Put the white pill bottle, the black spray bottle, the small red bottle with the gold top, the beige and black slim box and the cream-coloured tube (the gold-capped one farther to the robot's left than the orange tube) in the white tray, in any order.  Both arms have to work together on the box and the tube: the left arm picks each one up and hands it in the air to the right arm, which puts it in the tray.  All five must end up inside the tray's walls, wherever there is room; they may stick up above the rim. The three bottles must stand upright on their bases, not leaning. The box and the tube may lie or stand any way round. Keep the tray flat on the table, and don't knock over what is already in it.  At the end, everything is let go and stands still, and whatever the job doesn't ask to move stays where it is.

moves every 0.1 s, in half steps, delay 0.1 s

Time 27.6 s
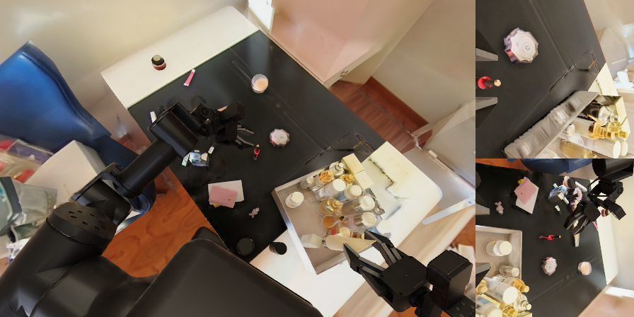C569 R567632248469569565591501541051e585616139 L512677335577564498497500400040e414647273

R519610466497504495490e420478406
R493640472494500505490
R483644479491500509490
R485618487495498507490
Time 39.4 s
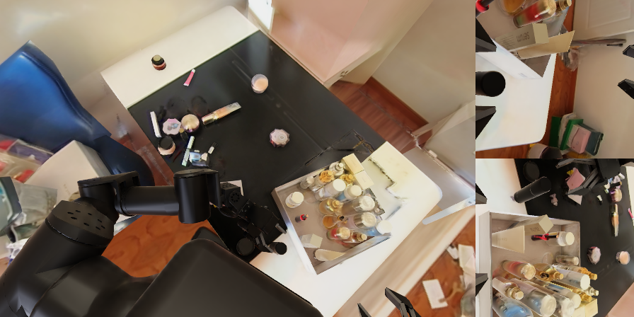C569 R580653221471571564591500540071e554601112 L530675250564556448437500422059e411647272

L524558468
L520550472498502501493
L514538480498502501493
L509518491500500500460
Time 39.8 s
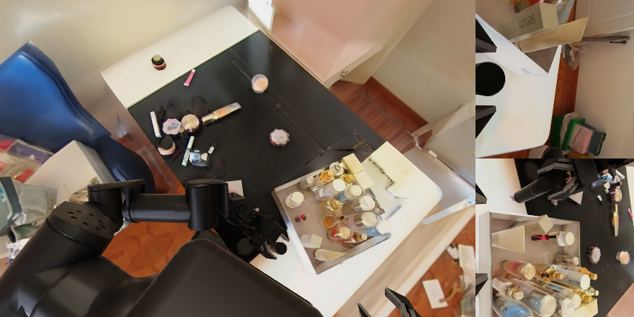C569 R580653221471571564591500540071e554601112 L534685245564556447437500423054e413649270

L504504496500500500460
L503498496499500498460
L503498496499500498464
L503498496500500500464
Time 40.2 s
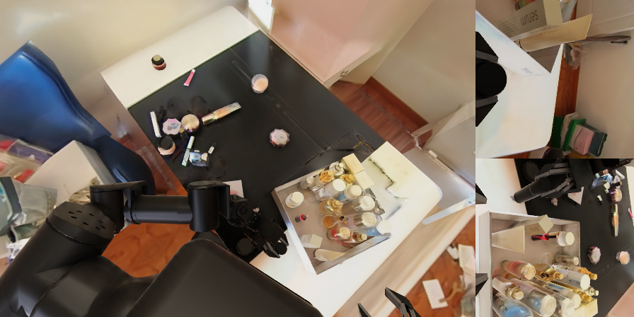C569 R580653221471571564591500540071e554601112 L534685245564556448437500422037e414649269

L502498499500500500464
hold
hold
L501498497
L501498497
L501498497
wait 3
L502480499
L502460499
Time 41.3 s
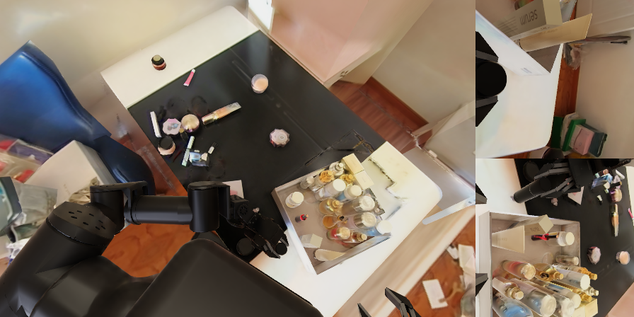C569 R580653221471571564591500540071e554601112 L534685245564556448437500422037e414650269

L503430501499494498490
L506410508501488497490
L508382512503484496490
L507368510501482497490
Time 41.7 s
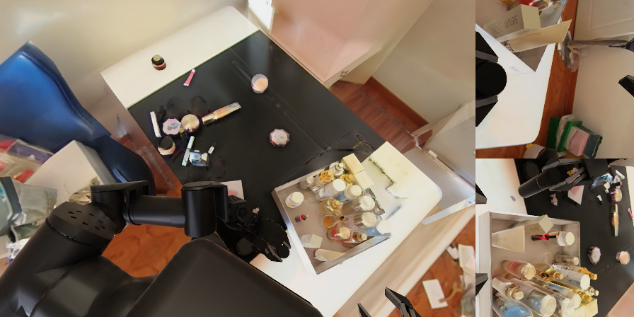C569 R580653221471571564591500540071e554601112 L533673243565557450441498420037e416650269

L518356518502480495490
L528356526503478492490
L559376547503476492490
L584400566502476486490
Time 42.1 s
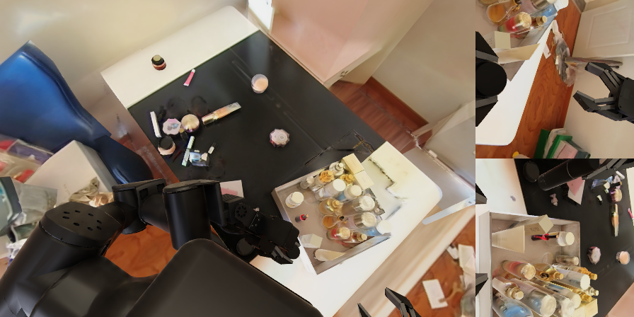C569 R580653221471571564591500540071e554601112 L538646247572557461454497411037e432652271

L559438551502482495490
L563470556501482502490e602508436
L585486574501478506490e618502431
L617502574499476507490e620492454
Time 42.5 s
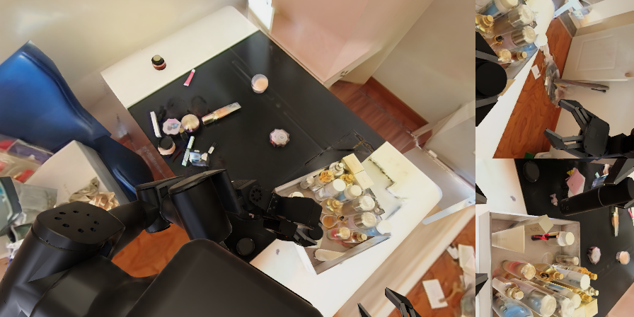C569 R580653221471571564591500540071e554601112 L547639257578554469463501407037e446652271

L634516581500472504490e603474496
L597554557498484501490
L557588561500488500490
L524622535497492504490
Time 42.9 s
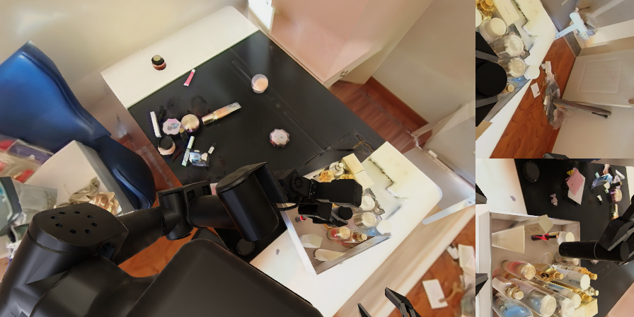C569 R580653221471571564591500540071e554601112 L570649270581555480475501403037e458651265

L503626514
L491614509
L491598509e454510498
L494568510e466502517
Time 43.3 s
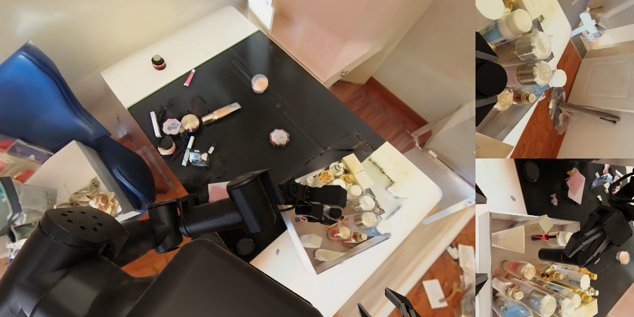C569 R580653221471571564591500540071e554601112 L571668270581555480476500403037e451655259

L492548515
L498520505
L499506503
hold
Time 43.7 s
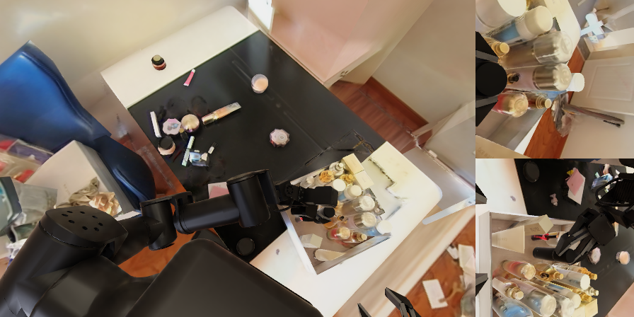C569 R580653221471571564591500540071e554601112 L570675272581556481477500403037e447655261

hold
L500514500
L500528500
L498538501
L496540502e483496520
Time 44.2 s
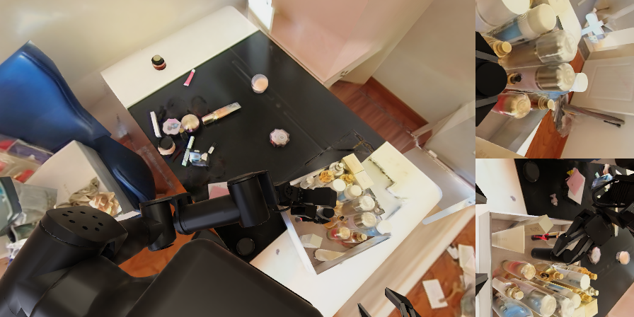C569 R580653221471571564591500540071e554601112 L570679272581556481477500403037e446655261

L496530502e485494528
L496522506
L500508504502500499517
L501502502500500500517
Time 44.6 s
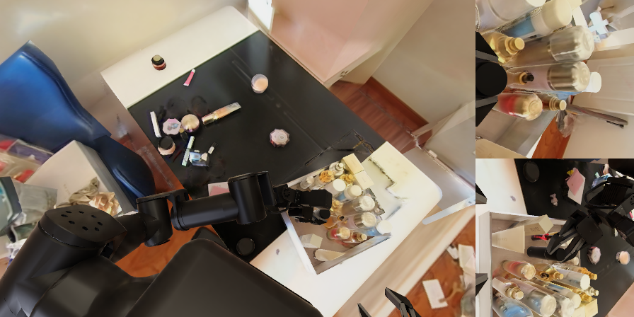C569 R580653221471571564591500540071e554601112 L570684272581556481477500403037e444655264

L499500503500500500515e496494520
L499502503500500500505e495494518
L499502507
hold
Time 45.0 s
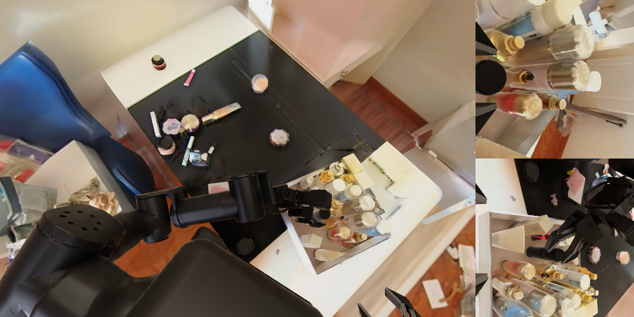C569 R580653221471571564591500540071e554601112 L570684272581556481477499403052e444654265

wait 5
L494482501
L488466504
L473440509
L459426516
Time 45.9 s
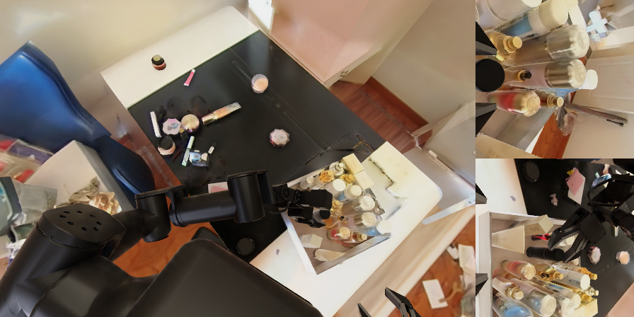C569 R580653221471571564591500540071e554601112 L567679271580557480476499403052e442654267

L436416529e455488536
L420416533e443486537
L422434541
L431448532
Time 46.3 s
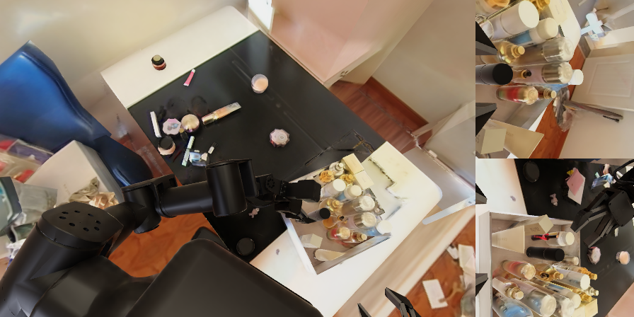C569 R580653221471571564591500540071e554601112 L554664275580556480476500403052e434652272

L448468521
L464476518
L481488512
L492494511
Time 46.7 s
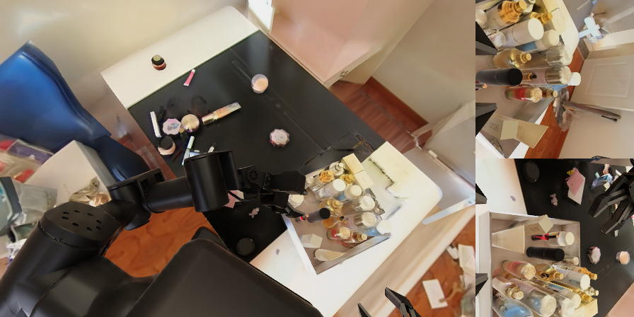C569 R580653221471571564591500540071e554601112 L546659277580556480476500403052e428651273

L497498508
L499496507
L499496507
L497496508
L497496508
L499496507
L499496507
L498496505
L499496507
L499496507
L499498507
L499496507
L499498507
L499498507
L499498507
L499498507
L499496507
L498498505
hold
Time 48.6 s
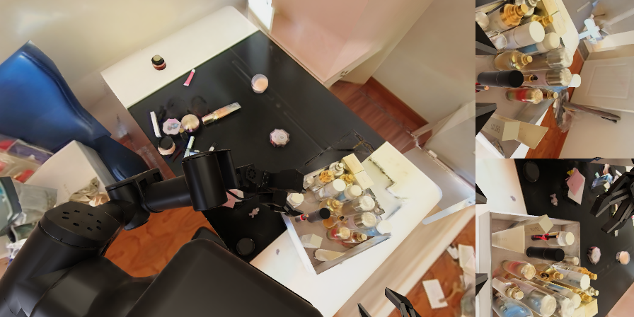C569 R580653221471571564591500540071e554601112 L546659277581556481477500403052e428651273

hold
hold
hold
hold
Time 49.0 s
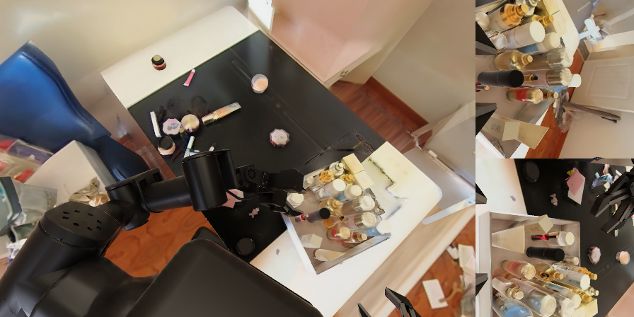C569 R580653221471571564591500540071e554601112 L546659277581556481477500403052e427651273

done
